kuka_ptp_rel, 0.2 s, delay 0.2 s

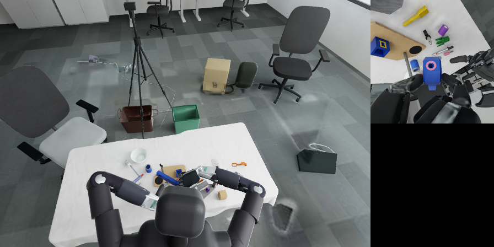R joints -83 -54 72 -100 74 -38 -28, 305 -16 206, 18 70 -70, -77 54 34, 29, tips 17 15 127, 21 75 147, 6 38 86, -11 34 83, -29 33 81. L joints -104 46 -99 -128 -138 -54 1, 286 47 199, 77 -50 -40, -44 4 -90, 47, tips -35 1 128, -36 77 145, -11 34 84, 6 36 82, 22 39 80. Camera -67 -34 1186, 63 -3 -78, -5 -100 0

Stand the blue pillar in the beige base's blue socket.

R: PTP_REL {A1 -1.35, A2 -0.33, A3 1.81, A4 0.05, A5 -0.87, A6 1.25, A7 -0.46}
R: GRIP(0.0)
L: PTP_REL {A1 -0.60, A2 -0.13, A3 -0.47, A4 -0.12, A5 0.22, A6 0.59, A7 -0.35}
L: GRIP(44.0)
